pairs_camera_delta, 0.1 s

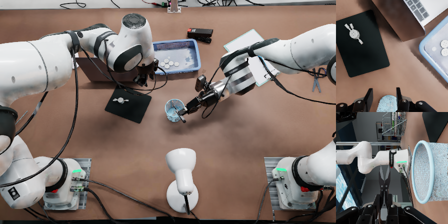R 59 5 919, -87 48 -14, 2 32 95, 17. L -88 -139 932, 2 36 93, 61 -74 27, 42. Camera 1028, -2 -32 -95

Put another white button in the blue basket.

R: position x=+0 y=+0 z=+0 rotation rx=+0.0 ry=+0.0 rz=-0.1 grip=-1 | L: position x=-42 y=+17 z=+18 rotation rx=+2.3 ry=-3.4 rz=-8.1 grip=-1
